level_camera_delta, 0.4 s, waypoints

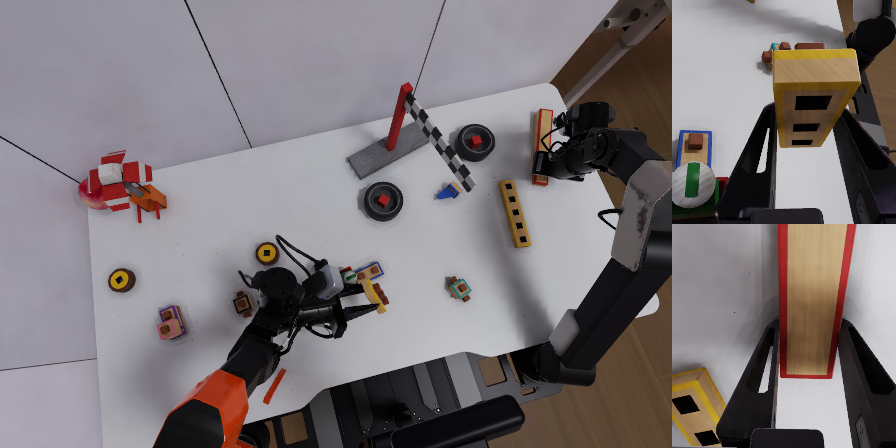R 484 809 359, 3 97 25, 98 1 -18, 31. L 62 682 57, 95 25 18, 26 -36 -90, 31. Camera 823, 0 96 28, 100 0 0

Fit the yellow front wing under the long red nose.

R502490502500501501469 L500500501500500500469
